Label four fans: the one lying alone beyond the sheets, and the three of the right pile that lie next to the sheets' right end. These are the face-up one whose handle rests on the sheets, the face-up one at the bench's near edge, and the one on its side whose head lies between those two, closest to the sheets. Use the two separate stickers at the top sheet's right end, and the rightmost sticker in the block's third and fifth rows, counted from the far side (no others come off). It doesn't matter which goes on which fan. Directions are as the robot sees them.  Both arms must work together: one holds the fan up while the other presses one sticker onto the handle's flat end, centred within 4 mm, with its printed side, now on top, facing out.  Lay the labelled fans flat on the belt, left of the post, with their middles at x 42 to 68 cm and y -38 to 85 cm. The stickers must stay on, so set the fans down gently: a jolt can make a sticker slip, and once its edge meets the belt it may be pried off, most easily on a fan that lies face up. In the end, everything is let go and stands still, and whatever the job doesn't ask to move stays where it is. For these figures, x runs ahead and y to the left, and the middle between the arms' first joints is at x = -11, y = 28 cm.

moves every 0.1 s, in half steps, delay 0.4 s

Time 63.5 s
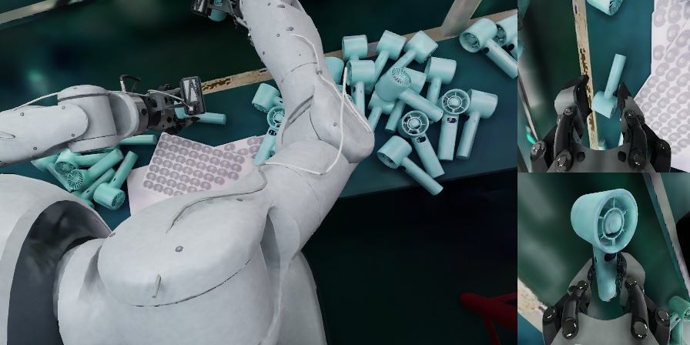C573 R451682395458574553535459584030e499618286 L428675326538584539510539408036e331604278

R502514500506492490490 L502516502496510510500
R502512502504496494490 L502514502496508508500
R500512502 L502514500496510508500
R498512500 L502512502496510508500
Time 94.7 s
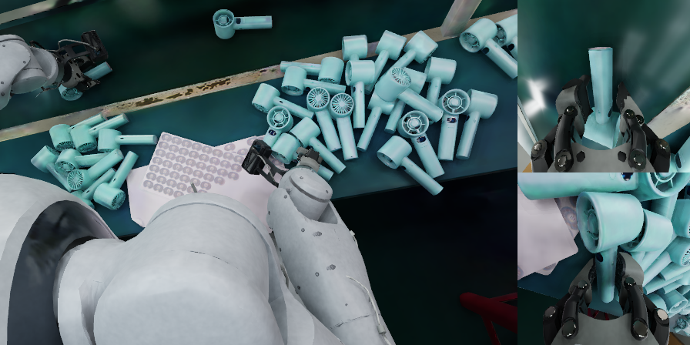C573 R489695301499586550554458573027e514609200 L342697366499592539544535417034e323601276

R500438502 L527444481500506500500
R498436506500504504490 L543448475498508500500
R496442508500506508490 L551458468498508500500
R496452508500506508490 L551468468498508500500
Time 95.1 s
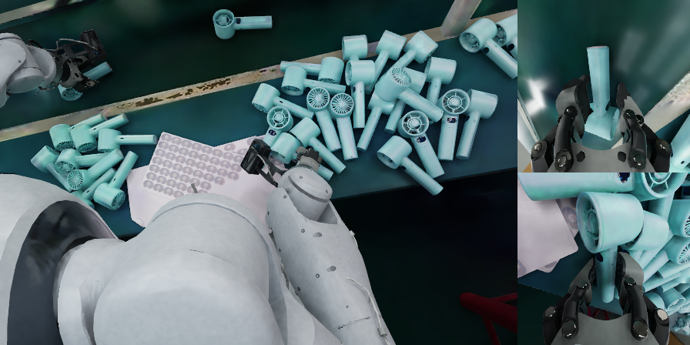C573 R489693301499587550554458573027e514608199 L344693364498592538543535417034e320601274

R490460514500510508490 L551478464498508500500
R485466521498512512490 L555484460496508502500
R479466529498512514490 L560486454496510502500
R491474522502508508490 L541492471498508500500e504514492
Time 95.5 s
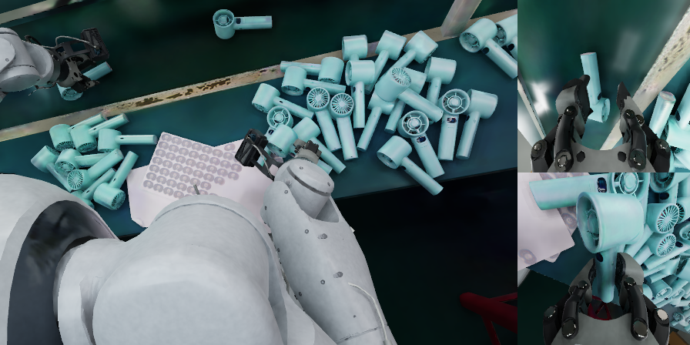C573 R488681301497587549557461572027e514605197 L352685359500593536538534414034e316599272

R485480527502508510490 L543496469498506500500e506516492
R479484531496512514490 L549494462496506500500
R473480541499512516490 L570490454496510500500
R481486531500508510490 L543496471498506500500
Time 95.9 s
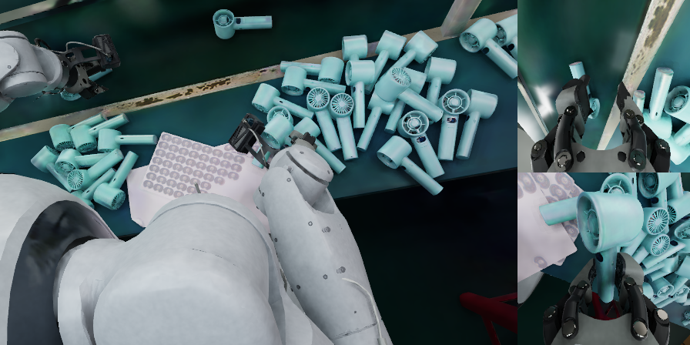C573 R485676304495588548565467568027e512609198 L362681351500594535533533411034e315599272

R481490529498508510490 L545500468496508500500
R475490533496510512490 L549498462496508502500
R471486543498512514490 L568496452496510500500
R479490531500508510490 L545498466496506500500
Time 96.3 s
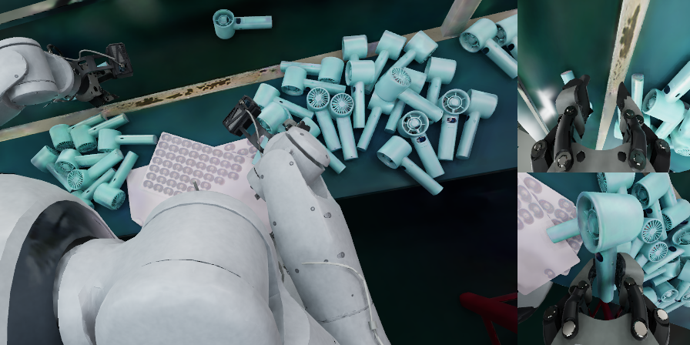C573 R482673309491588547572474564027e509615203 L372679345501594533529531409034e317602271

R479490529498508512490 L543500467496506500500
R475492533494510514490 L551498462496508500500
R471488543495510516490 L566498452496510500500
R479490531496506510490 L541500469498506500500
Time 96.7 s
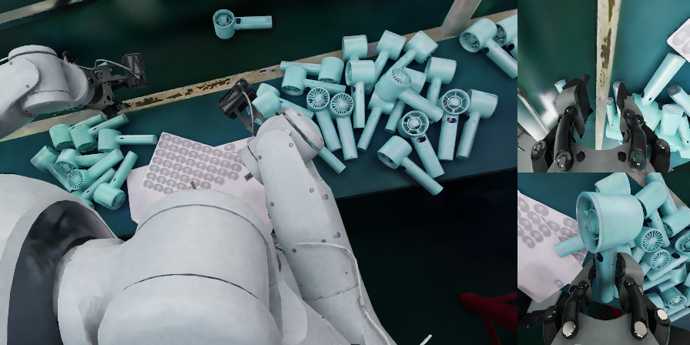C573 R478672314487588545578481560027e507621209 L381679338502595531523529407034e320603272

R479490531496508510490e507512542 L543500469496506500500
R473492535494510514490e512512552 L549500462496508502500e525496517
R473490543494508514490 L564500454496510500500e533494521
R471490543492510514490 L561498458496512502500
